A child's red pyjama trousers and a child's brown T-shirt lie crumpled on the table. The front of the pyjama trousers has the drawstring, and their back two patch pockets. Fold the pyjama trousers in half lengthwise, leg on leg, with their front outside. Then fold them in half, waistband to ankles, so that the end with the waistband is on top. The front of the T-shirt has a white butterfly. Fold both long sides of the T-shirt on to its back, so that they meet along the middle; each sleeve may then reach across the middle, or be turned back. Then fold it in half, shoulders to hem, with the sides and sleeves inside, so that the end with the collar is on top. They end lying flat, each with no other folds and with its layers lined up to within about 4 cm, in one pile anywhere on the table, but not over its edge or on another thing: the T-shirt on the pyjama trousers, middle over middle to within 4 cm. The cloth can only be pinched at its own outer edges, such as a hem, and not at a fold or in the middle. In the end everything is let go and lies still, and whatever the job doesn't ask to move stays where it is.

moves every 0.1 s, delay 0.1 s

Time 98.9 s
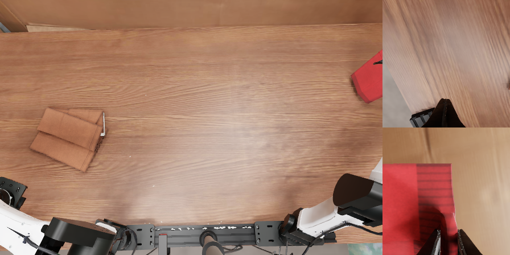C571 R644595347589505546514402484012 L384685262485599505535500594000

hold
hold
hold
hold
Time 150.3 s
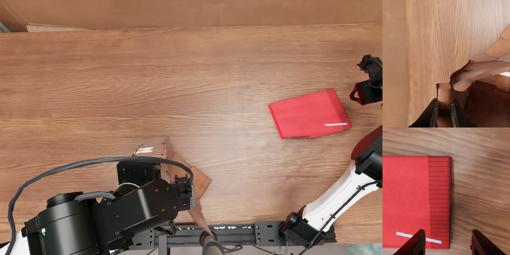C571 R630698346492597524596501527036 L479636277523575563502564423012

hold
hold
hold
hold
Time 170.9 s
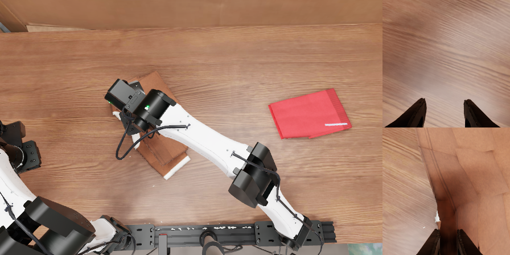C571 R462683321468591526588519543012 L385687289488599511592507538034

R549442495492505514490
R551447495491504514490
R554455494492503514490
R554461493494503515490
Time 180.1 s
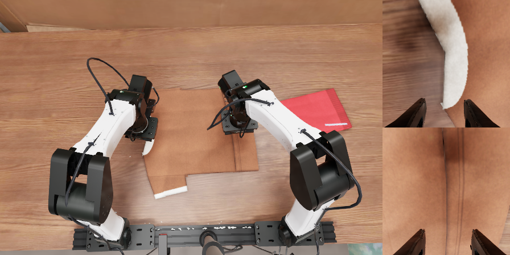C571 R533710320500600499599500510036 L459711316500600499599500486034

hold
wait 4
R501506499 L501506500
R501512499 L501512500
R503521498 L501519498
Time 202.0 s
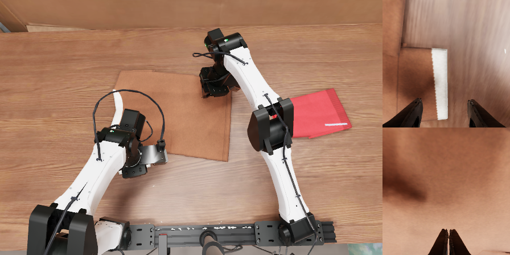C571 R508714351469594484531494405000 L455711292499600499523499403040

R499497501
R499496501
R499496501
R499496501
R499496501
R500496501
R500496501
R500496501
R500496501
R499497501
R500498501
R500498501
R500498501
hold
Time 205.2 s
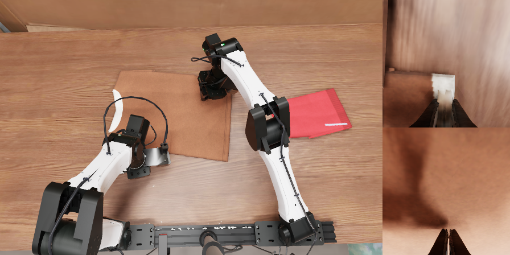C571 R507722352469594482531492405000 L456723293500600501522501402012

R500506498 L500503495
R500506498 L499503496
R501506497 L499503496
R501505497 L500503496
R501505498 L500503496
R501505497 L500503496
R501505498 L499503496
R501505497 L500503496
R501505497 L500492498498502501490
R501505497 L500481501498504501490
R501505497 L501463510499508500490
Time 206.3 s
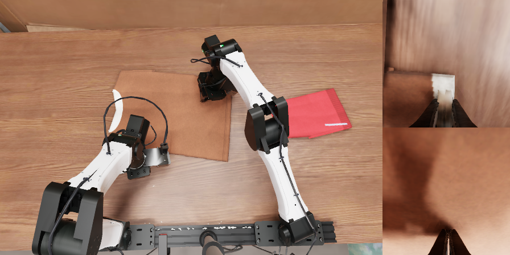C571 R507722352469594482531492405000 L456722290499600496522496402012

R501505497 L504448524503511499490
R501505497 L505441534505513498490
R501505497 L505440536504514497490
R501505497 L506444540501514497490
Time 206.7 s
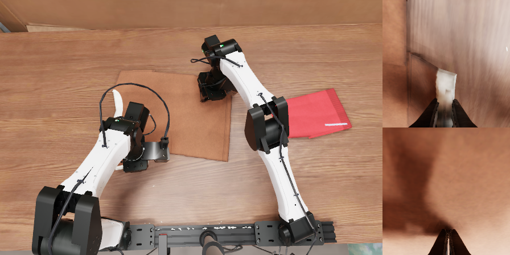C571 R507722352469594482531492405000 L457704298498600493509493401012

R501505497 L505451542499513497490
R501505497 L504461546499511498490
R501505497 L504466549500509498490
R501505497 L504476552502507498490
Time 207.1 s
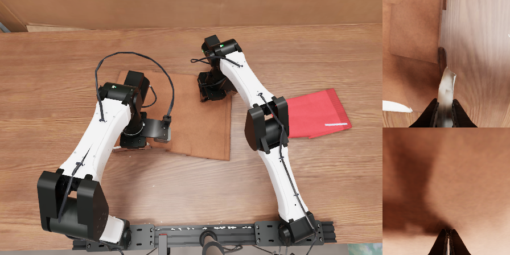C571 R507722352469594482531492405000 L459693310497599489499489401012

R501505497 L504484553502505498490
R501505497 L503494550502503498490
R501505497 L502500549502502498490
R501505497 L501506544
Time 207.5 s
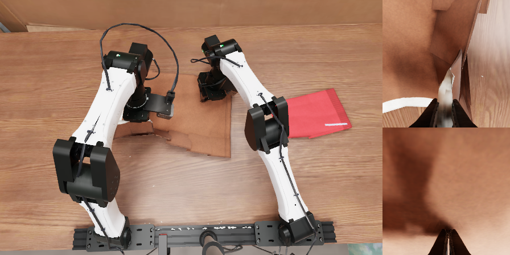C571 R507722352469594482531492405000 L460692327498599490496490401012

R501505497 L502509541
R501505497 L502513536
R501505497 L502516535
R501505497 L504519531502500497490
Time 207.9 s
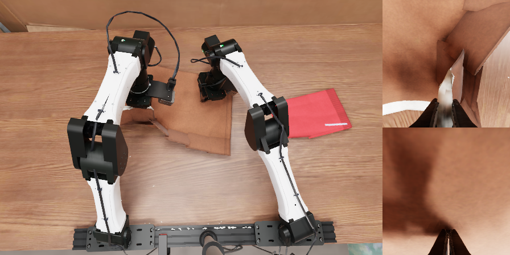C571 R507722351470594482531492405000 L458697338494599488496488401012

R501505497 L508522529502501496490
R500505498 L510521519502500494490
R499505498 L514519513504501493490
R499505499 L515517502506500492490
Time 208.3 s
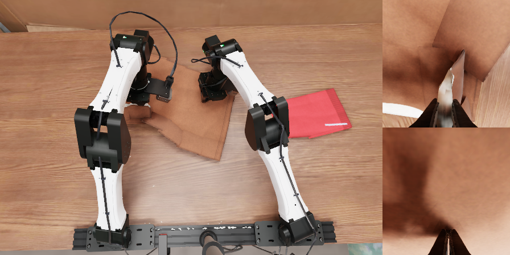C571 R508722351471594481530491405000 L456704342491599488496487401012

R498505499 L516516490505499491490
R497505500 L517508481507498490490
R497505500 L516510475507497491490
R497504500 L515519471504497492490
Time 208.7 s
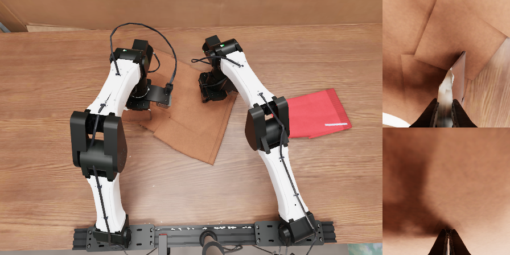C571 R508722351471594481530491405000 L456708339493600499497499400012

R497504500 L513527468500497493490
R497505500 L511536468495498493490
R497504500 L510544465491498494490
R497504500 L511543468489499495490
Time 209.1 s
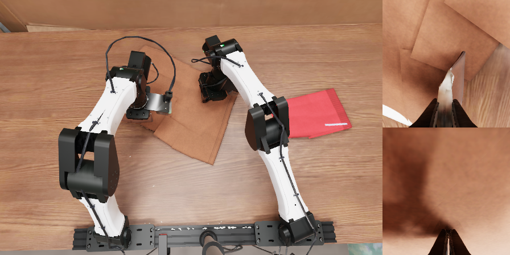C571 R508722351471594481530491405000 L456708336495599513498513401012

R497505500 L511543468485499495490
R497505500 L511542469483499495490
R497505500 L512542470483499494490
R497505500 L512542470483499494490
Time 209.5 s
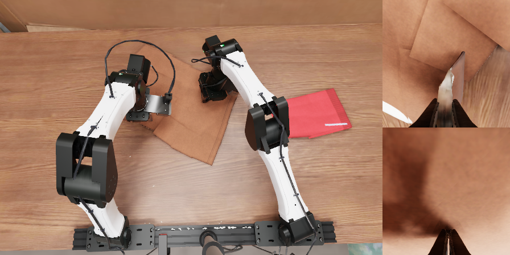C571 R508722351471594481530491405000 L456708336494599514499514401012

R497504500 L512542470483499494490
R497504500 L512542470483500494490
R497505500 L512542470483500494490
R497498500 L512537470483500494490
R498492500 L511532471483500494490
R498480501502500501500 L511525471486500493490
R499467503505500503500 L512519472490500492490
R502452503507500504500 L512515469497500490490
R505437503509499505500 L512511468504500488490
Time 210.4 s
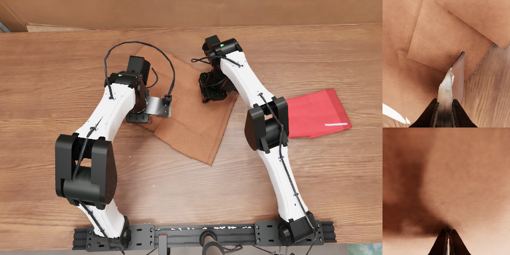C571 R509722350471594480530489405000 L456708333496599515499515401012

R504439505509499505500 L511512472501500490490
R501445510511499506500 L509514477495500492490
R499454512511499506500 L507515484493500495490
R499458512510499506500 L505516485493500496490
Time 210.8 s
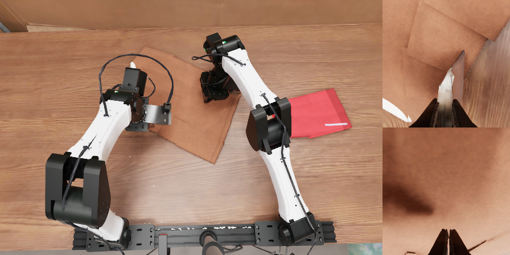C571 R510717348472594479530487405000 L458707330501597522499522403012

R499458512511499506500 L504516485493500496490
R499458512511499506500 L504516484492500496490
R499462510509500505500 L504516484492500497490
R500472508507500504500 L504516484492500497490
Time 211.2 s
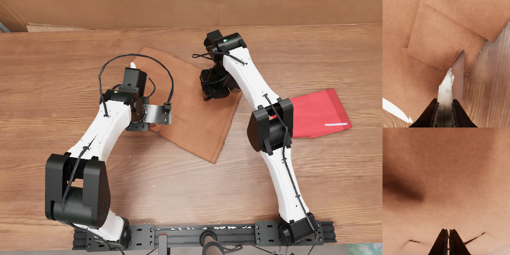C571 R509710350470594484532493405000 L458707330502597523499523403012

R500485506504500503500 L504516484492500497490
R502495503 L503516484492500497490
R502499501 L503516484492500497490
L503516484492500497490
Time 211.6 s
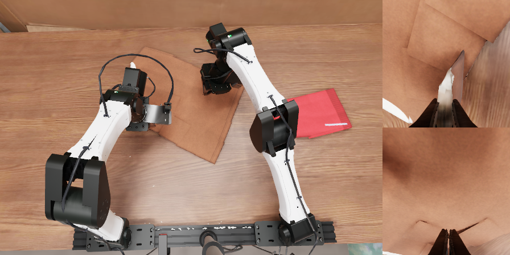C571 R509706351468594487532498405000 L458707330502597523499523403012

L504516484492500497490
L504516484492500497490
L504516484492500497490
L503507485497499498490
L503498487503499500490
L502490482508498501490
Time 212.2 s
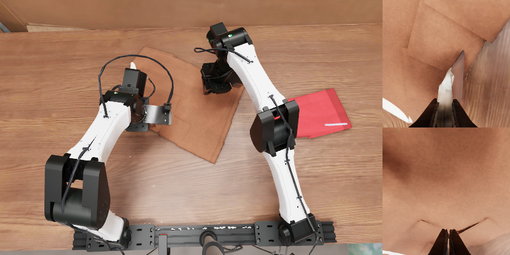C571 R509706351467594487532498405000 L458707329503597524500525403012

L501483480512497502490
L497484473512496503490
L495485471513495503490
L493494464509495502490
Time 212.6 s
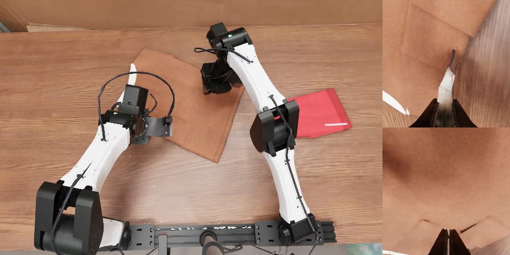C571 R509706351467594487532498405000 L459705317500594535500535406012

L492502459505494501490
L492510457501494501490
L493512457499494500490
L493514458496494500490
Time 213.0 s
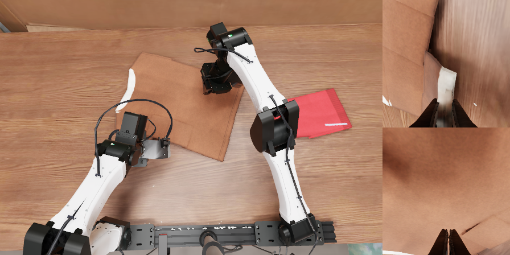C571 R509706351467594487532498405000 L457710303498594534503534406012

L492515457494494500490
L493515457491494500490
L494514459490494499490
L496512464490495498490
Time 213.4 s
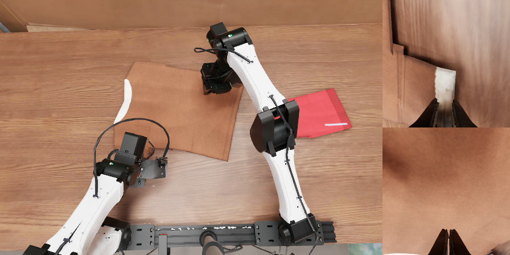C571 R509706351467594487532498405000 L454716288496597523507523403012

L497512466489496498490
L498511468489497497490
L499510469489498497490
L500505480493498497490
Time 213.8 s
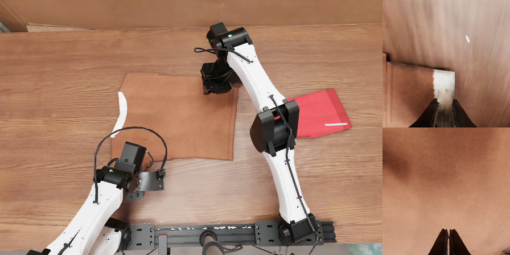C571 R509706351467594487532498405000 L453721276497600509509509401012

L501501491497498498490
L501498498
L500498498
L500498498
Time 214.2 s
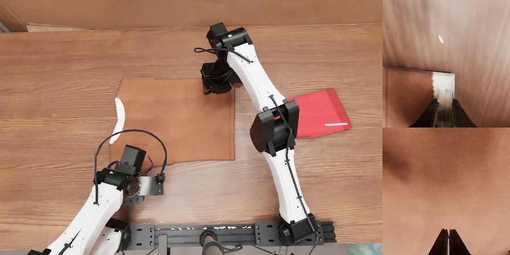C571 R509706351467594487532498405000 L453722275498600507509507401012

L499498498
L499498499
hold
hold
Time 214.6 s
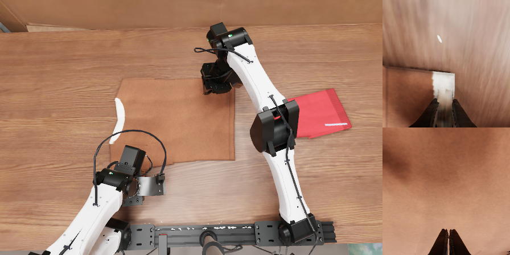C571 R509706351467594487532498405000 L453721275499600507510507401012

hold
L500500500500500500525
L500500500500500500525
L500500500500500500518
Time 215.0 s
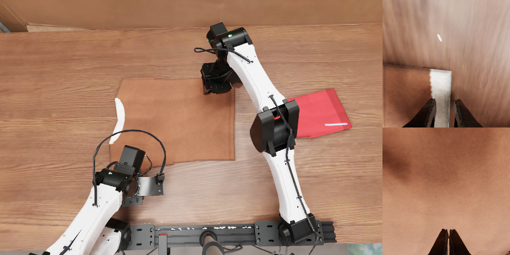C571 R509706351467594487532498405000 L453721275499600507511507401035

hold
hold
hold
L500491500
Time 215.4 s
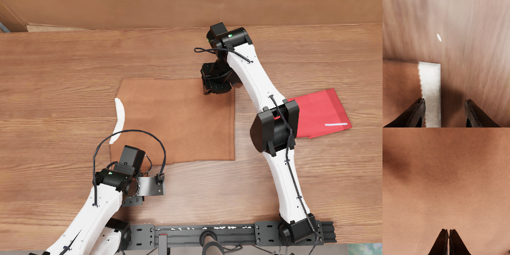C571 R509706351467594487532498405000 L453721274498600506511506401035

L500481500
L502467504
L504455511505500499500
L505450513506500498500
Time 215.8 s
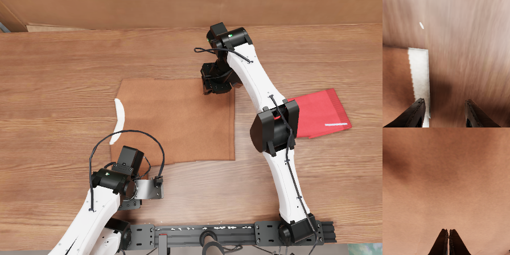C571 R509706351467594487532498405000 L452714271497600502511502401035

L505450513505501498500
L505466512505501498500
L505481511505501499500
L503491507503501499500
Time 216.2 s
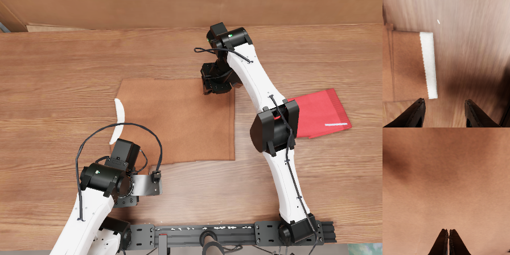C571 R509706351467594487532498405000 L452703272498600504511505401035

L503492507503501499500
L503492508503501499500
L503492508503501499500
L503494506
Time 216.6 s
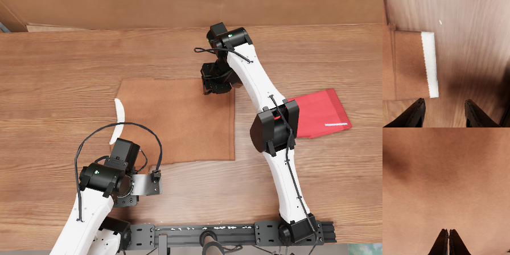C571 R509706351467594487532498405000 L453702273498600506512506401035

L502497503
hold
hold
hold
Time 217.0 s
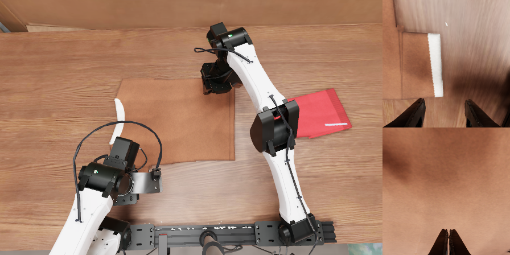C571 R509706351467594487532498405000 L453701274499600507512507401035

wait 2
R501502500502495499514 L507504508499502498500
R501504500504490498513 L514506515499502495500
R503506499507482497532 L524509525499503491500
R504508498509476495523 L531510531498504488500
R505509497510472494533 L535511533498505486505
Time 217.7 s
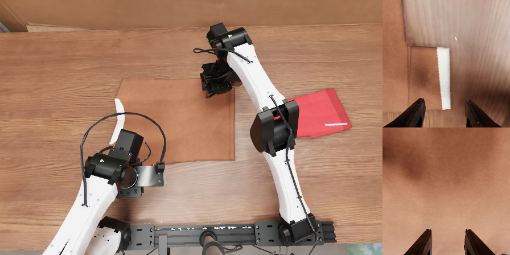C571 R510708351470594486542500409035 L459704281505600505511504401035

R504507499512469494523 L536512533497505485505
R503505498512466493533 L536516530497506485500
R502503498513464493523 L535519529497506486500
R502503498513461493520 L525513516498505490500
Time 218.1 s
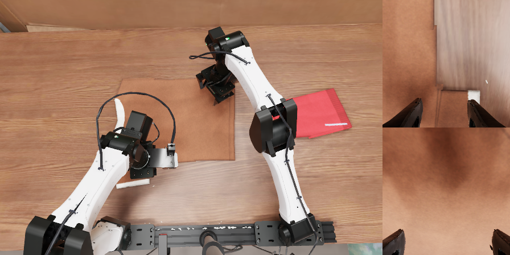C571 R512711350478597487567505426080 L469710294520598502507500400040

R503503498512459492510 L514506505499503494500
R504504498512456491505 L507500501501502496500
R504504499512454490500 L504500502501502497500
R506505498512451489500 L503500501
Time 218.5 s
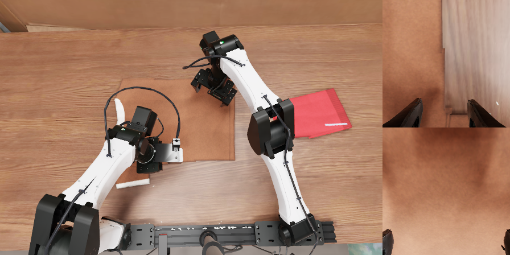C571 R514714350488599490590506458089 L472711295524597500506498400040

R506504499511449489500 L502501501
R505499499508463491500 L501501501
R503496500506476494500
R500495501505487497500
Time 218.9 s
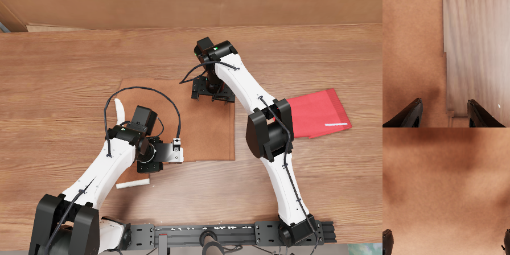C571 R516717349498600494600501495089 L473711295525597500504499400040

R499494501504493498500
R498494500503495498500
R498495500503496498500
R497495500502497499500
